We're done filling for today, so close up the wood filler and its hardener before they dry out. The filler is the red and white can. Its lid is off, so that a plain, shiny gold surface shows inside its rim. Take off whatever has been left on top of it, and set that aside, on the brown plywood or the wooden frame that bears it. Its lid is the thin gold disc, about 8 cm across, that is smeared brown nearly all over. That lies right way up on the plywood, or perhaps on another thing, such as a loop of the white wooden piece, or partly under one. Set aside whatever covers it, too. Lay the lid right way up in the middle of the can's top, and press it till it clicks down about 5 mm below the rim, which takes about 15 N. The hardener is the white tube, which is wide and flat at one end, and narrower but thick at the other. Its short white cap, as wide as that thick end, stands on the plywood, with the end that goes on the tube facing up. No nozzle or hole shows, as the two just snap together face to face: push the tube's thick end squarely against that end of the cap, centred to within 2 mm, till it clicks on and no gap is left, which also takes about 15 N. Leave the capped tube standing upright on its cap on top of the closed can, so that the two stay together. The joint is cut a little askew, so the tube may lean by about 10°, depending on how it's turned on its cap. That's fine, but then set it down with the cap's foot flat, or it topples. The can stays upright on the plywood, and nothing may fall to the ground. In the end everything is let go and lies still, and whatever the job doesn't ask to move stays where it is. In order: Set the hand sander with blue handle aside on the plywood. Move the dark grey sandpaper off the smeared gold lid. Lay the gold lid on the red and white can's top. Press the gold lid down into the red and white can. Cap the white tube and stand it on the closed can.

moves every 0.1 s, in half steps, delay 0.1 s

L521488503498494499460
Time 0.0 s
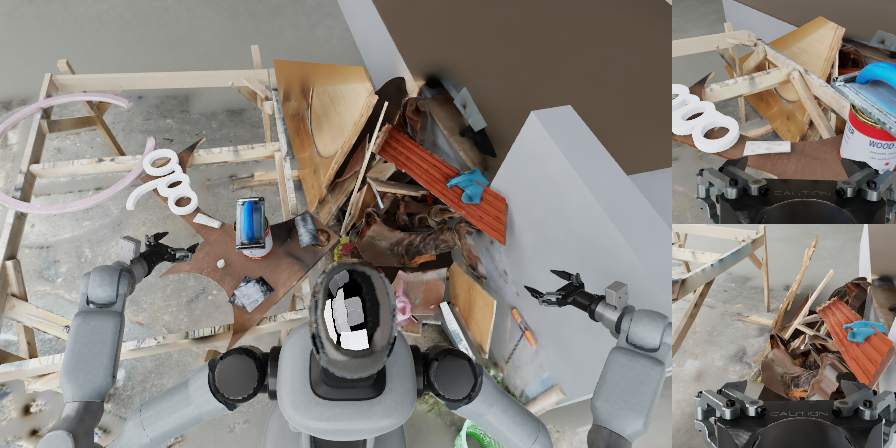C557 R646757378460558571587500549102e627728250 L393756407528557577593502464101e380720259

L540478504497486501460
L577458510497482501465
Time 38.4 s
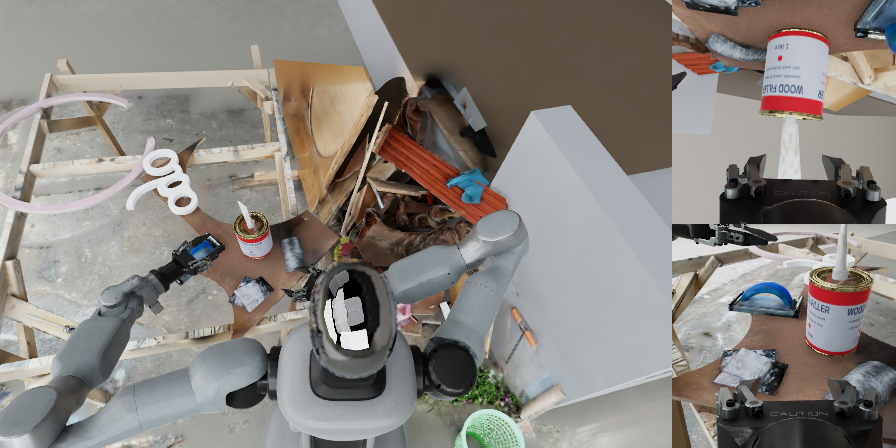C557 R467775383424551541548501588076e605699375 L419749401565516575424509564063e377690268

L502496501
L502498501
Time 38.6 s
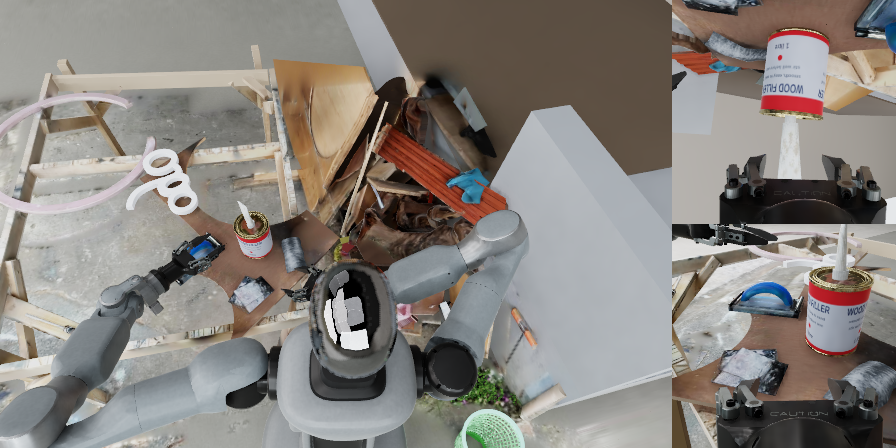C557 R467775383424551541548501588076e605699375 L419749401565515575424509564063e377690268

hold
hold
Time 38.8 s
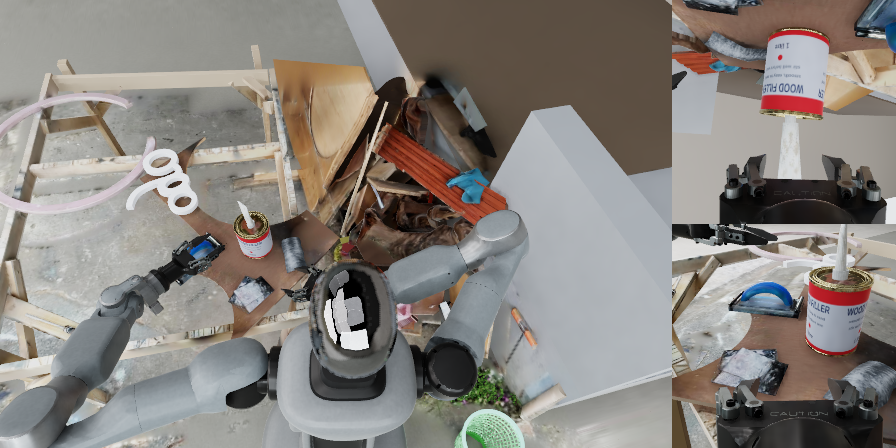C557 R467775383424551541548501588076e605699375 L419749401565515575424509564063e377690268

done
